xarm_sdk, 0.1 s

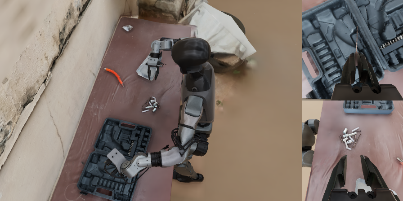R 216 -153 104, -3 72 -69, 100 -1 -5, 27. L 272 345 61, 43 -30 -85, -54 -84 2, 5. Camera 73 674 1119, 10 -55 -83, -98 -19 1
right.set_servo_cartesian([216.3, -153.2, 103.9, -175.9, -45.9, 86.5])
right.set_gripper_position(278)
left.set_servo_cartesian([272.3, 344.6, 60.9, 178.5, -31.4, -31.8])
left.set_gripper_position(52)

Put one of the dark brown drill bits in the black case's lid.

right.set_servo_cartesian([217.5, -140.0, 95.6, -176.9, -42.5, 97.7])
right.set_gripper_position(270)
left.set_servo_cartesian([268.1, 362.3, 36.7, 179.0, -30.2, -26.8])
left.set_gripper_position(0)
